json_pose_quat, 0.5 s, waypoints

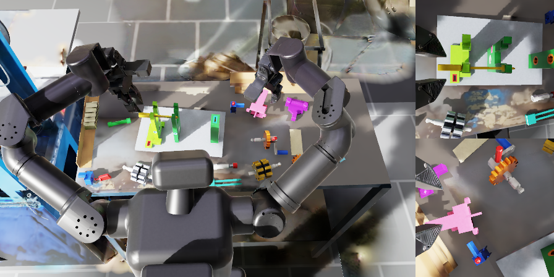R 531 -309 177, 18 -10 -98, 63 78 4, 50. L 453 171 235, -3 -26 -96, -99 12 0, 32. Camera -323 -65 1276, 52 -1 -85, -2 -100 0
{"right": {"position": [0.531, -0.309, 0.177], "rotation": [0.101, 0.333, 0.937, -0.016], "gripper": 0.050}, "left": {"position": [0.453, 0.171, 0.235], "rotation": [0.099, 0.657, -0.742, 0.088], "gripper": 0.032}}

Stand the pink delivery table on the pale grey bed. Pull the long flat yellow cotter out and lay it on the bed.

{"right": {"position": [0.576, -0.299, 0.112], "rotation": [0.127, 0.204, 0.971, -0.022]}, "left": {"position": [0.453, 0.170, 0.234], "rotation": [0.099, 0.658, -0.741, 0.088]}}
